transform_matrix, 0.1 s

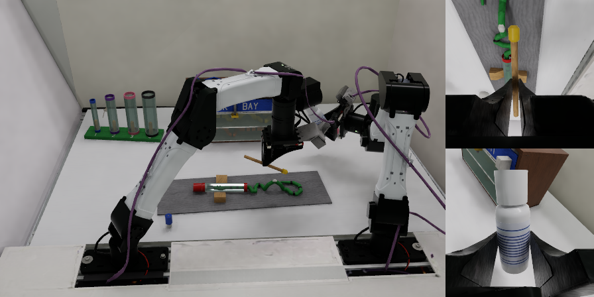R 439 -248 116, 60 80 -2, 77 -57 29, 42. L 222 -54 127, 5 -4 -100, -100 1 -5, 7. Camera -765 120 822, 83 -5 -55, -5 -100 0
right matrix: -0.226 0.768 0.599 0.439 0.189 -0.568 0.801 -0.248 0.955 0.295 -0.017 0.116; gripper: 0.042
left matrix: -0.014 -0.999 0.049 0.222 -0.999 0.012 -0.037 -0.054 0.036 -0.050 -0.998 0.127; gripper: 0.007

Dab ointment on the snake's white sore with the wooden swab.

right matrix: -0.168 0.779 0.604 0.438 0.171 -0.580 0.796 -0.251 0.971 0.237 -0.036 0.098; gripper: 0.000
left matrix: 0.000 -1.000 -0.004 0.218 -0.999 0.000 -0.043 -0.050 0.043 0.004 -0.999 0.126; gripper: 0.000
